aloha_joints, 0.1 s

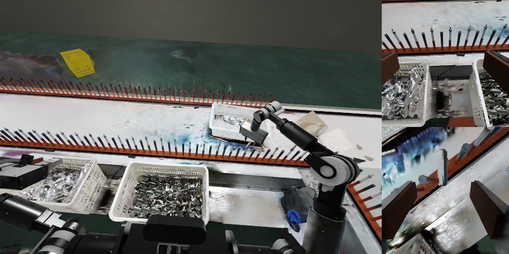R joints 49 86 -57 -61 138 76 67, 592 -391 449, 28 -21 -94, -61 -80 0, 48. L joints -68 30 -23 -108 69 -120 126, 254 535 637, 80 -2 -60, -3 -100 -1, 74. Camera -49 -29 1191, 70 2 -71, 6 -100 4
[-1.188, 0.516, -0.399, -1.889, 1.201, -2.097, 2.198, 1.00, 0.851, 1.501, -0.993, -1.059, 2.401, 1.330, 1.165, 0.65]

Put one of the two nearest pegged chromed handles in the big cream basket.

[-1.188, 0.516, -0.399, -1.889, 1.201, -2.097, 2.198, 1.00, 0.842, 1.499, -0.997, -1.066, 2.396, 1.316, 1.171, 0.65]
